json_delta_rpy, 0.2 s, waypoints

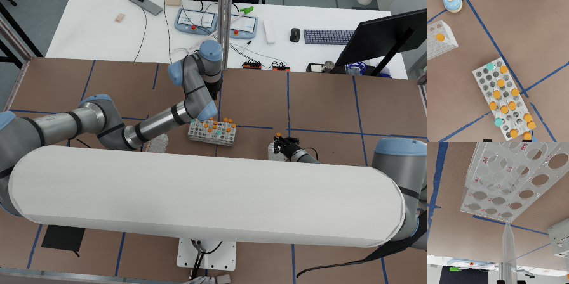R 449 -299 169, 74 38 -55, -45 89 1, 15. L 519 27 355, 0 0 -100, 84 -54 0, 36. Camera -151 -27 1394, 42 3 -91, 7 -100 0

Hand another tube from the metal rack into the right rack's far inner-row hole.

{"right": {"position": {"x": -0.9, "y": -0.9, "z": -20.7}, "rotation": {"roll": 0.3, "pitch": 0.4, "yaw": 0.0}, "grip": 0.00}, "left": {"position": {"x": -3.2, "y": 4.2, "z": -21.0}, "rotation": {"roll": -3.2, "pitch": 2.1, "yaw": 9.0}}}
